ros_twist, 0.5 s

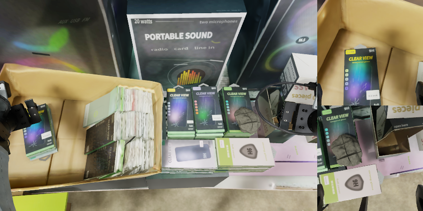R 272 -357 998, 47 -12 -87, -25 -97 0, 98. L 366 423 938, 68 21 -70, 28 -96 -1, 97. Camera 48 23 1537, 47 -3 -88, -5 -100 0

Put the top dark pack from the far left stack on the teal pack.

right_twist: {linear: {x: 0.000, y: 0.000, z: 0.000}, angular: {x: 0.00, y: 0.00, z: 0.00}}
right_gripper: {position: 0.098}
left_twist: {linear: {x: -0.001, y: 0.001, z: -0.018}, angular: {x: -0.01, y: 0.01, z: -0.02}}
left_gripper: {position: 0.098}
